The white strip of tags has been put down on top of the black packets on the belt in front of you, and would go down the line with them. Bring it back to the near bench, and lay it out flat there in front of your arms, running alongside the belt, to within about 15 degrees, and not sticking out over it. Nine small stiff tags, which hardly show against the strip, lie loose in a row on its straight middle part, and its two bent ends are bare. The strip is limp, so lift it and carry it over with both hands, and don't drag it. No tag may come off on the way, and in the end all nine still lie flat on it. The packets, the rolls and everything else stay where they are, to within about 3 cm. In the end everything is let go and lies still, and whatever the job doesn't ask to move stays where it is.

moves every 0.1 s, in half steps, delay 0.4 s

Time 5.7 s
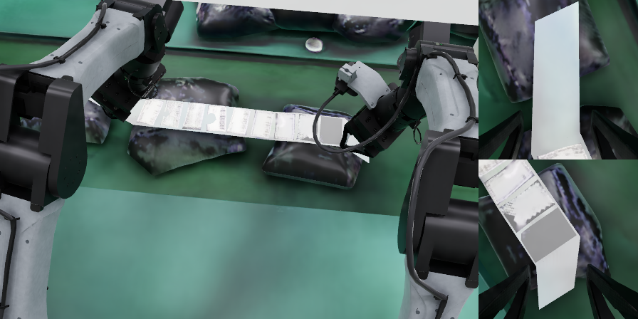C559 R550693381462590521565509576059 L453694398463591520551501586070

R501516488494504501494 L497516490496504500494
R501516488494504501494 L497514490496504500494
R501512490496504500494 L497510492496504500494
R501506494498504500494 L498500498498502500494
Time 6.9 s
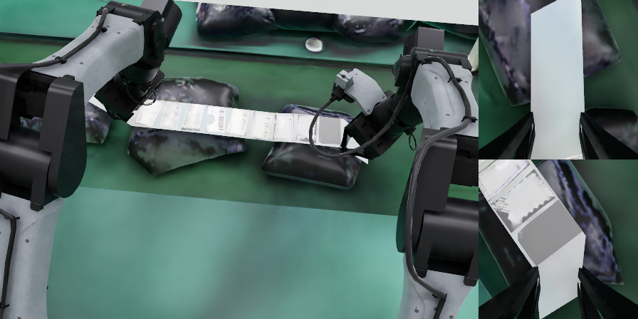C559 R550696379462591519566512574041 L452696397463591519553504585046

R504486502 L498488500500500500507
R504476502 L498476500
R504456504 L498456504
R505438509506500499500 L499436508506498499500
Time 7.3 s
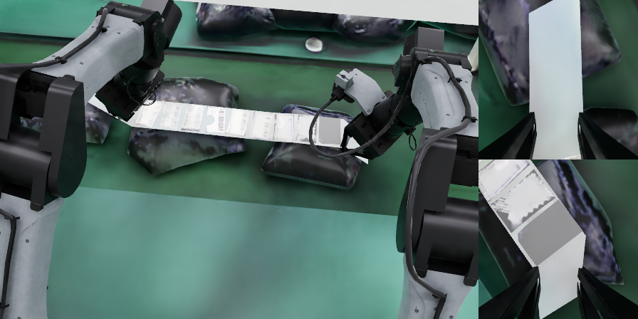C559 R550696379462591519566512574040 L453697396463591519553504585045

R506426513510500499500 L499422510510498499500
R503420510512500497500 L499416506512498499500
R505432509514500496500 L499428508512498499500
R506440515516500496500 L499434512514498498500
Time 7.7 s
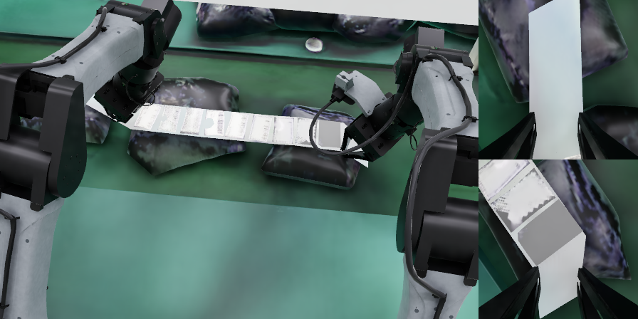C559 R549694377462591515566516573040 L452695395463592516553507584045

R506450517516500496500 L500446514514498498500
R506456515514500496500 L499454512514498498500
R506458515514500496500 L499454512512498499500
R506458515514500496500 L499454510512498499500
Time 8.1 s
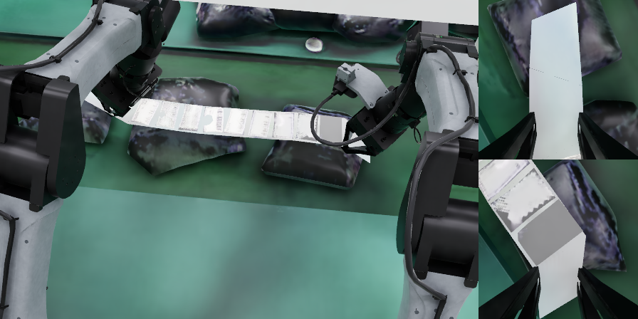C559 R549690376461591514566517573040 L452691394463592514553508584045

R506462513512500499500 L499458510512498499500
R503474510508500499500 L499472508508498501500
R503490506 L498488504
hold
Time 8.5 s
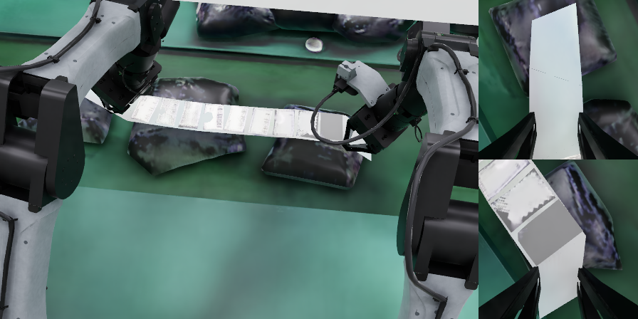C559 R549688376462591515566516573040 L452689394463592516553507584045

R502504498 L498506498
R502504498 L498506498
R500504500 L498506498
R500504500 L498506498
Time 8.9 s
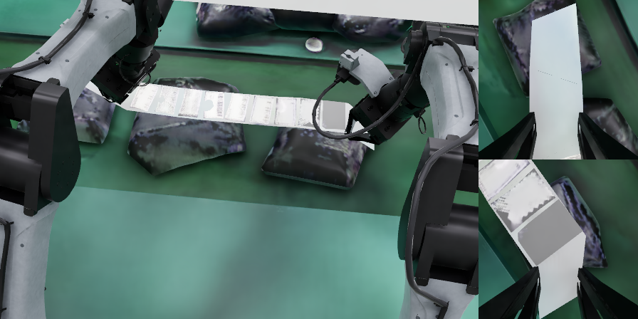C559 R550683378463591520566511574040 L452683396464591520553502585045

R498504500 L498506498
R500504500 L500508498
R500504500 L500506500
R500504500 L500506500
R500504500 L500506500
R500504500 L500506500
R500504500 L502506500
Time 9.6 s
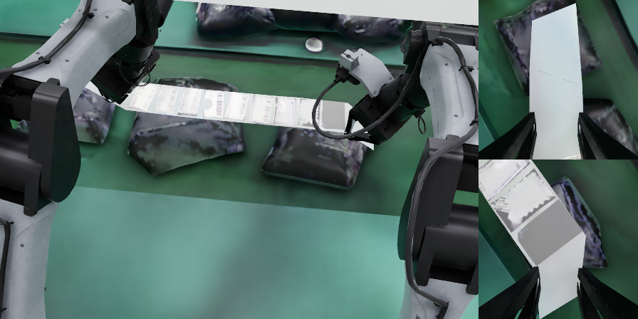C559 R549683378462591520566511574040 L452683396463591520553503585045

R500504500 L500508500
L500506500
L500506500
R500504500 L502506500
R501504488 L500506486
R499502476 L501506472
R500502448498498500500 L499506440498498500500
R502494429500496500500 L503488421
R504482443 L503466441507498495500
R509480443506498499500 L505462441511498495500
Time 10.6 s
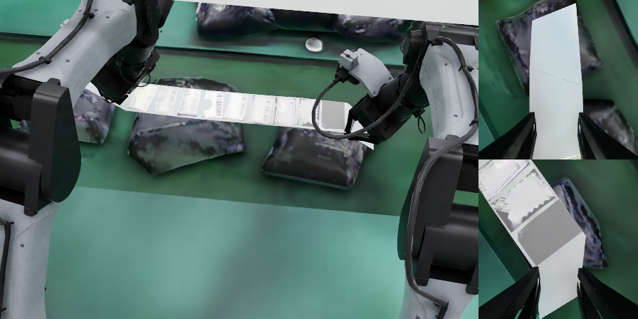C559 R549684378462591519566512574040 L452685395462591519553504585045

R511488434 L506474433509498495500
R510496416500498500500 L508484413506496495500
R511494440 L507480441506498495500
R511496440 L507482441507498495500
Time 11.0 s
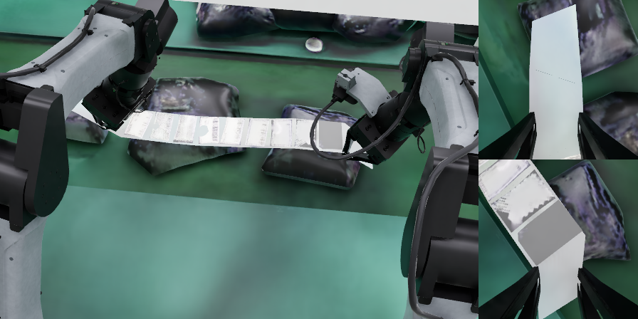C559 R548684369462591517564513575040 L450687384461591515551508586045

R508502433502498502500 L506488431507498495500
R509504416502498502500 L506490411506496495500
R509500441 L507486439507498495500
R507502441502498502500 L505492439507498495500
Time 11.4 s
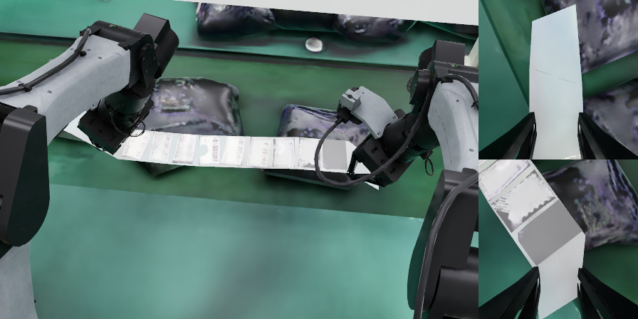C559 R549683359462591517563512576040 L451686372460590515549507587045

R504508433502498502500 L504500429506498495500
R505512417500496502500 L504504413504496496500
R507508441 L505496441506498495500
R506512443 L505504441506498495500
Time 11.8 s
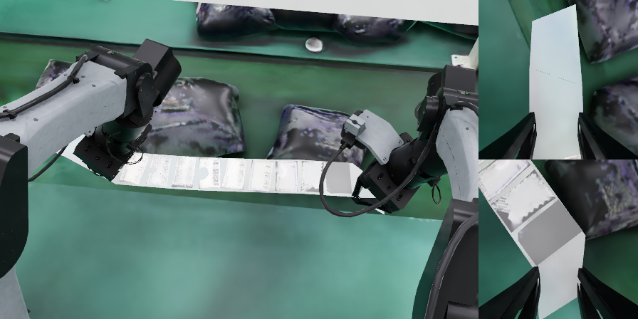C559 R549683349462591517562512577040 L451686361460590516548506588045

R504522433 L502512429504498496500
R505526419500498502500 L502520413504496496500
R506518443 L503510439506498495500
R504528447502496500500 L504520443504496496500
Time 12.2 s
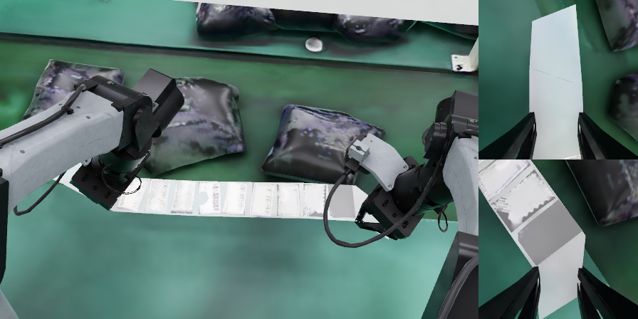C559 R550684339461591516561512578040 L451687350460590515547506588045

R504538447 L502530443504496496500
R503542441 L501536437
R503528457 L501522458
R503530470 L502522468501498494500
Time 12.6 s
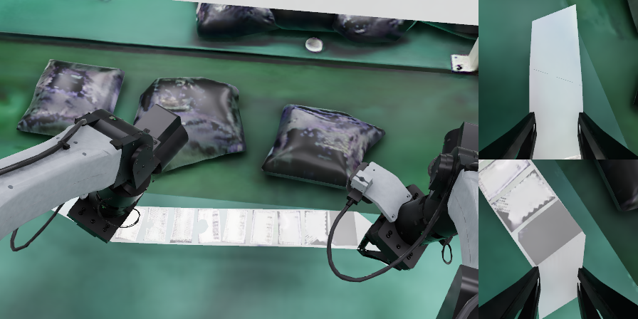C559 R550687330461591516560512579040 L452689339459590516545505589045

R503532475 L503528473501498494500
R501536472498498500500 L501532472
R501532474 L501528474
R501528476 L499522476
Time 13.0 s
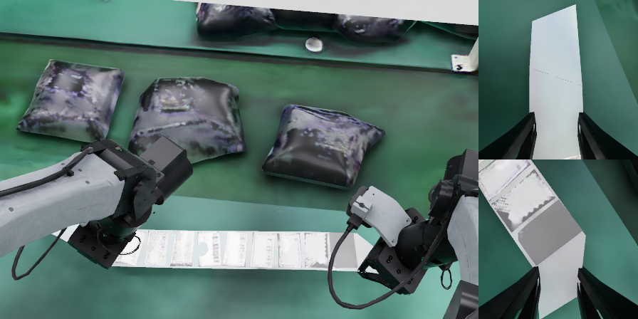C559 R550691324461591516559511580040 L452694332459590516544504589045

R501528478 L500522480
R502530480 L500522482
R502532480 L500524482
R499534478 L500526482
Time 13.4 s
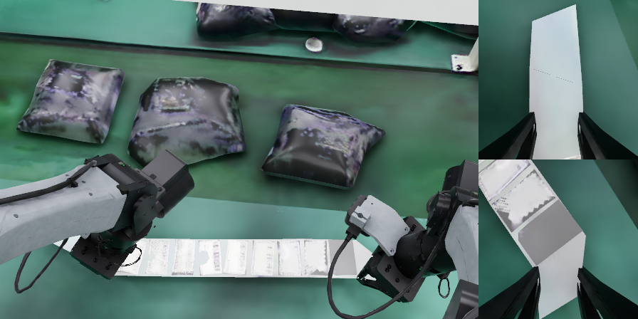C559 R550694323461591516558511581040 L452698330459590516544504590045

R499532478494500503500 L498524482
R499528478492500503500 L498520482
R500522480494500503500 L498514482
R500520480494500503500 L498512484
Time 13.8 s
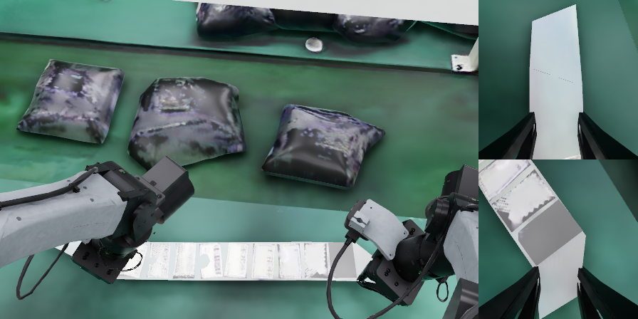C559 R550697323461590518558509581040 L452700330460590518543502590045

R500518480 L500512484
R500518480 L498512484
R500516484 L499508488
R501510492 L499504494
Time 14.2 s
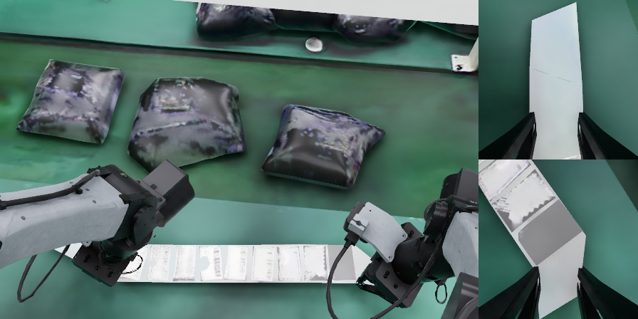C559 R550698322461590517558510581040 L452701329460590517543502590045

R502504496
hold
hold
hold
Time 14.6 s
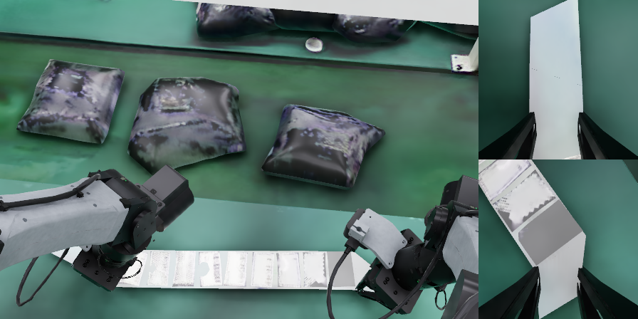C559 R550700320460590515558512581040 L452702327460590516544504590045

R500500498500502498529 L500500498500498500535
R500500498500502498529 L502500498500498500535
R500500500500500500516 L500500500500500500518
R500500500500500500500 L500500500
hold
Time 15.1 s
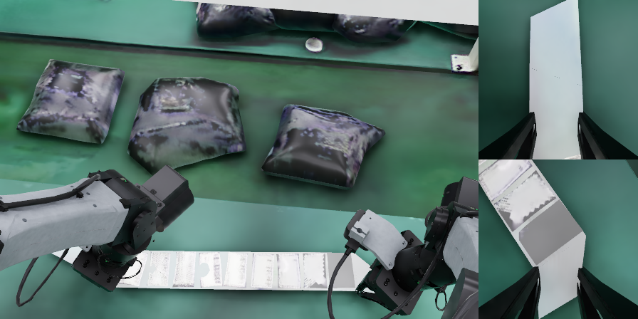C559 R550700320460590515557512581046 L451702327460590516544504590053

hold
R498480500 L500480500
R498460500 L500460500
R507424505 L500426504
R516394520510500497500 L506400517506502495500
R529386527513500494500 L503392526509502493500
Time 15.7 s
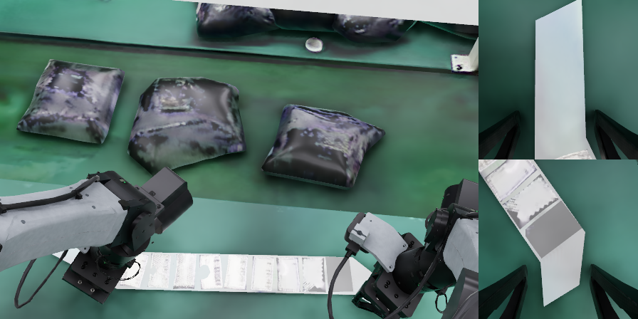C559 R551701319461591514558513581068 L451702327459590515543504590079

R533392522513498494500 L491396527507502493500
R524430517512498497500 L493430523506502495500
R514460517514496496500 L500460520506504495500
R505478511510496497500 L504480514
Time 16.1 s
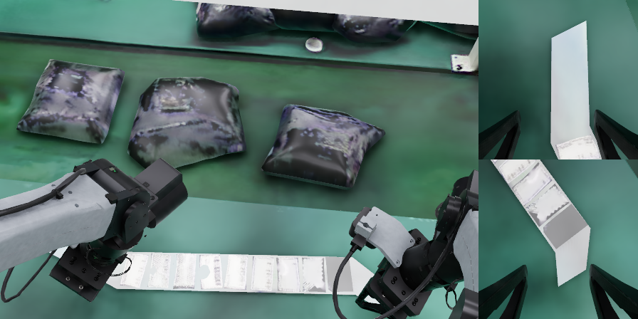C559 R551691316459591510558518579068 L449692325457590513543507590079

R503480510508496497500 L503482510
R501480510508498497500 L503482510
R501480510508498497500 L503482512
R501482510506498497500 L503484510
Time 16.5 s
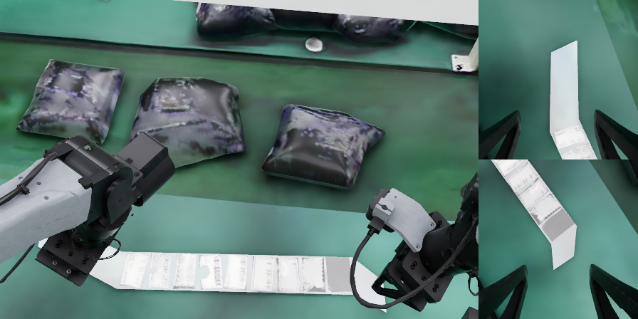C559 R554682318460591512559515580068 L447683327459590515543504590079

R501490506 L503490506
R498496504 L502494502
L500498502
hold
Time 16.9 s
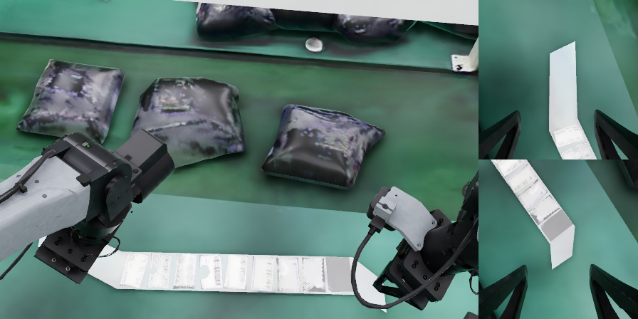C559 R555680319461591514558512580068 L448682328460590516543504590079

hold
hold
hold
hold
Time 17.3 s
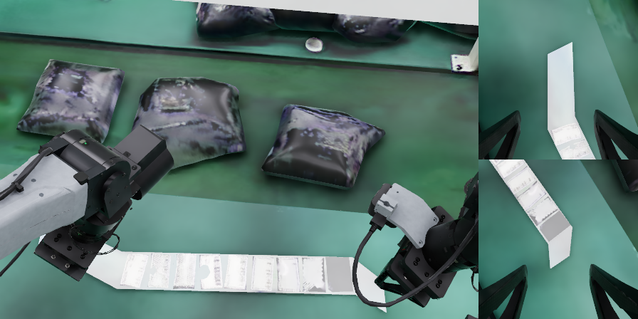C559 R555680319461591515558512580068 L448681328460590516544503590079

hold
hold
hold
hold
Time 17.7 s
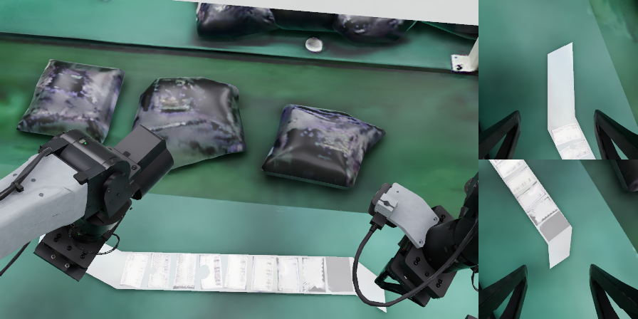C559 R555679319461591515558512580068 L448681328460590516544503590079

hold
hold
hold
hold
